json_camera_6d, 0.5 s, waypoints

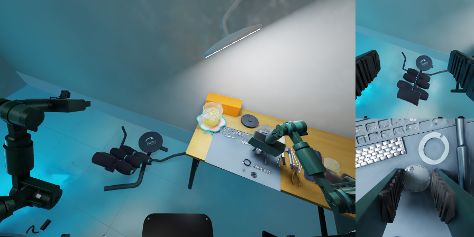R 470 189 904, 12 48 87, 83 44 -35, 33. L -446 -67 692, 2 -14 99, 100 3 -2, 80. Base. Camera 830, 0 -64 -77
{"right": {"position": [0.470, 0.189, 0.904], "rotation": [0.551, -0.762, 0.341, 0.826, 0.440, -0.353], "gripper": 0.033}, "left": {"position": [-0.446, -0.067, 0.692], "rotation": [0.025, -0.990, -0.140, 1.000, 0.027, -0.015], "gripper": 0.080}, "base": [0.000, 0.000, 0.000]}

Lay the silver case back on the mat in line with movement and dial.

{"right": {"position": [0.466, 0.188, 0.898], "rotation": [0.548, -0.760, 0.349, 0.829, 0.437, -0.350], "gripper": 0.023}, "left": {"position": [-0.446, -0.067, 0.692], "rotation": [0.024, -0.990, -0.141, 1.000, 0.027, -0.016], "gripper": 0.080}, "base": [0.000, 0.000, 0.000]}
